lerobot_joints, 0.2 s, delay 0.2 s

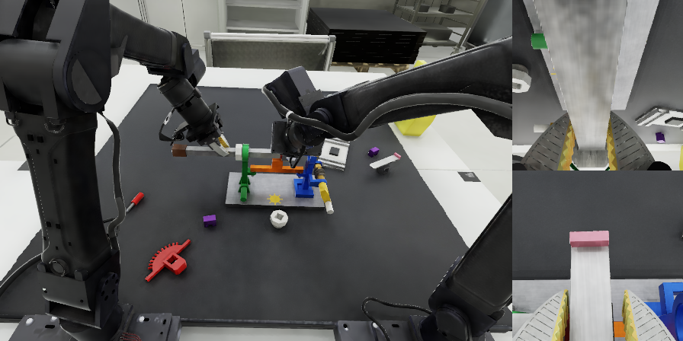R joints 42 95 59 -14 25 32, 367 -41 157, 73 6 -69, 2 -100 -6, 28. L joints -8 111 85 -58 32 -103, 361 110 138, 0 -54 -84, 100 1 0, 16. Camera -155 38 522, 76 -1 -65, 2 -100 4
{"right_j1.pos": 42.4, "right_j2.pos": 94.6, "right_j3.pos": 58.9, "right_j4.pos": -14.3, "right_j5.pos": 25.5, "right_j6.pos": 32.2, "right_grip.pos": 31, "left_j1.pos": -8.0, "left_j2.pos": 110.6, "left_j3.pos": 84.6, "left_j4.pos": -57.5, "left_j5.pos": 31.6, "left_j6.pos": -102.9, "left_grip.pos": 18}

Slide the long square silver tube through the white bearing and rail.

{"right_j1.pos": 43.5, "right_j2.pos": 95.0, "right_j3.pos": 59.2, "right_j4.pos": -15.4, "right_j5.pos": 26.7, "right_j6.pos": 33.2, "right_grip.pos": 31, "left_j1.pos": -8.0, "left_j2.pos": 110.6, "left_j3.pos": 84.6, "left_j4.pos": -57.5, "left_j5.pos": 31.4, "left_j6.pos": -103.0, "left_grip.pos": 0}
